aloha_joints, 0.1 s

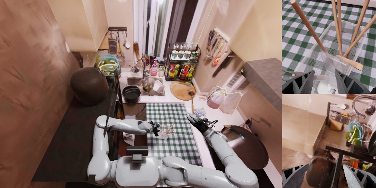R joints -63 39 24 -109 154 33 67, 352 -372 494, 75 65 10, 22 -11 -97, 44. L joints 5 -76 19 -100 -92 27 21, 376 -195 182, 30 -62 -72, -93 -34 -9, 27. Camera -101 -3 1234, 66 -2 -75, 0 -100 2
[0.088, -1.324, 0.324, -1.750, -1.608, 0.476, 0.367, 0.32, -1.093, 0.676, 0.422, -1.901, 2.688, 0.578, 1.178, 0.53]

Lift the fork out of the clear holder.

[0.051, -1.303, 0.289, -1.795, -1.656, 0.512, 0.388, 0.33, -1.093, 0.676, 0.422, -1.901, 2.688, 0.578, 1.178, 0.55]
